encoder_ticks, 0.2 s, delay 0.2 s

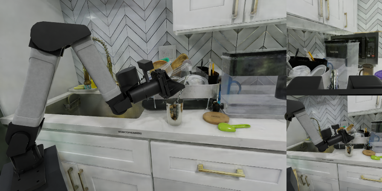R joints -13 117 47 84 6 -1, 509 -140 394, 91 -32 24, -33 -94 -1, 9. Camera 99 -477 543, 54 78 -32, 80 -59 -8
1895,3383,2586,3008,2116,2042,9

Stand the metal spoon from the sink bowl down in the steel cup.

1900,3416,2580,3022,2125,2033,0
